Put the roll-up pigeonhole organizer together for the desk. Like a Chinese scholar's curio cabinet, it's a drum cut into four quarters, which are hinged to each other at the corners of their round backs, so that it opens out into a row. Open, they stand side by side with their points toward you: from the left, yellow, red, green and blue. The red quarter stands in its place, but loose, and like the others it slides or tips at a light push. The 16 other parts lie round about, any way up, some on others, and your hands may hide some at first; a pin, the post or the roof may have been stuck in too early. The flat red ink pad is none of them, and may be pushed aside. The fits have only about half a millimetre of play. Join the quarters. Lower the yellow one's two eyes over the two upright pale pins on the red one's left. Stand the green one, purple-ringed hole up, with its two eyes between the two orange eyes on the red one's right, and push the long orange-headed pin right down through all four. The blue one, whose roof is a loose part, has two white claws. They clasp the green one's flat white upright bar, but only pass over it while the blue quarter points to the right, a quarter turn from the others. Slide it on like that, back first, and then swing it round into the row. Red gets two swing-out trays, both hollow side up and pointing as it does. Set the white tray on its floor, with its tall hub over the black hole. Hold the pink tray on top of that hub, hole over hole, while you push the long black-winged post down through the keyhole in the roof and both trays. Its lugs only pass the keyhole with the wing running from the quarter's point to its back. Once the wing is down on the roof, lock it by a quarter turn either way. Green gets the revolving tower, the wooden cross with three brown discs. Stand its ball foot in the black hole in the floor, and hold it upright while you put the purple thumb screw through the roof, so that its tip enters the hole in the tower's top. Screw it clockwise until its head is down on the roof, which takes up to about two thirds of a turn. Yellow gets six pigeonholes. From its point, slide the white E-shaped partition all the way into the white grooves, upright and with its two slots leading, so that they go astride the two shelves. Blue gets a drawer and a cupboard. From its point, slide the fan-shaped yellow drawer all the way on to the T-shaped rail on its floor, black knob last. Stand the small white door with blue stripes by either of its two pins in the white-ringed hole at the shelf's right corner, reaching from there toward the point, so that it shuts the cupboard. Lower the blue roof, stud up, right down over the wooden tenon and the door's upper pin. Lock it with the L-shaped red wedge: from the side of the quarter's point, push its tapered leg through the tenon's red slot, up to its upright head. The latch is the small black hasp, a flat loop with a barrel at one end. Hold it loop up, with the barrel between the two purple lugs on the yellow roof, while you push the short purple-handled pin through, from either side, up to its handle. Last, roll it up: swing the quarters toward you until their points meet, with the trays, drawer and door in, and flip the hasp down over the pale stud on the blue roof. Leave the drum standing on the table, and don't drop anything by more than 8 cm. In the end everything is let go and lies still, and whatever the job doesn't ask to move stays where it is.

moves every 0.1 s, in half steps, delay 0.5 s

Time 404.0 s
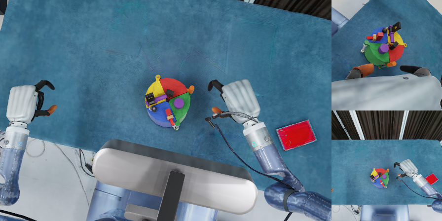C579 R528707300440578515471461587048e587640223 L408724303559576528493470595046e371651236

R420572491483488463500 L496498499
R432562489486490466500 L496500499
R451546491490494474500 L496500499
R460536488493496479500 L496500499
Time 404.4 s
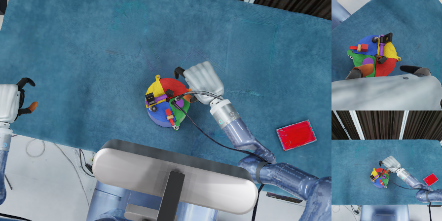C579 R503714309453588503452472583048e572640237 L396721305548580536497461592046e370650234

R475526491495498485500
R481520488495498489500
R491512486497498495500
R496506480497498497500
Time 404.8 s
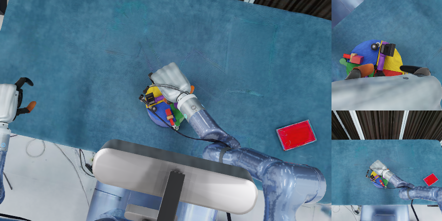C579 R490726308477597492442492581048e553636245 L396720305548580536498460592046e370650234

R501502487
hold
hold
hold
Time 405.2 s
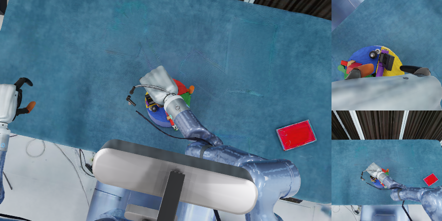C579 R486730306485598490440499580048e544634246 L396720304548580536498460592046e370650234

hold
R501498496
R502496491
R504494489
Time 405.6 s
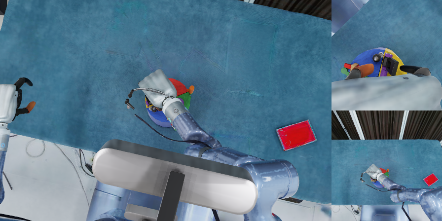C579 R486730304486598489440501580048e543633246 L396720304548580536498460592046e370650234

R504492489502500502500
R505492487
R507492484
R509492484
R511494483
R511496483
